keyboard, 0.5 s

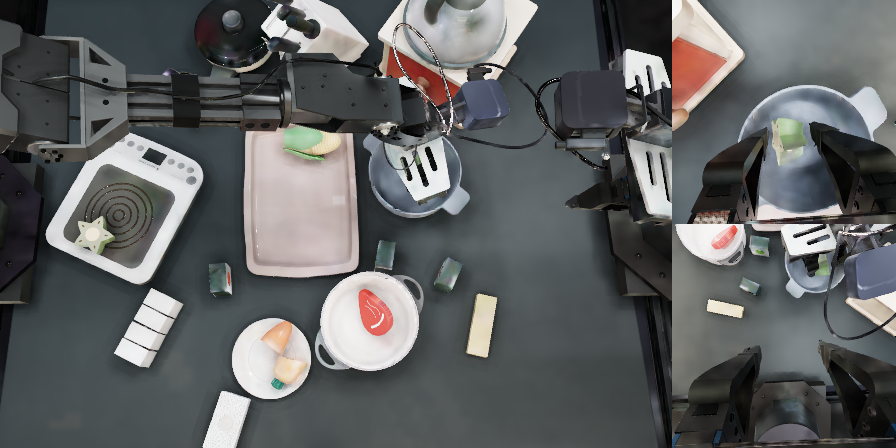R 232 574 205, -39 92 0, -1 0 100, 54. L 105 750 284, 33 94 10, 30 0 -95, 39. Camera 787, -1 97 26, 100 1 0

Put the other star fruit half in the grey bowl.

L> a25 r90 s5 e1
